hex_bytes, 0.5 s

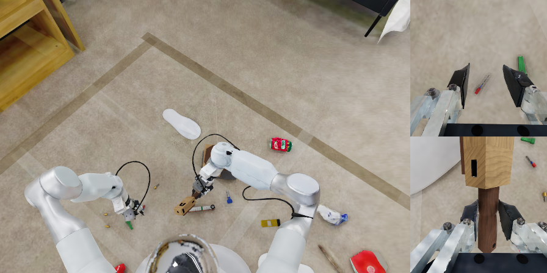R -24 1292 297, -40 82 -40, -75 -4 66, 24. L -302 1410 225, 26 93 -26, -90 14 -42, 42. Camera 1531, 2 90 43, 100 -2 0

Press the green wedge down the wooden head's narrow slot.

7F183185780990F9F7FFF686A7491B7717F569F912
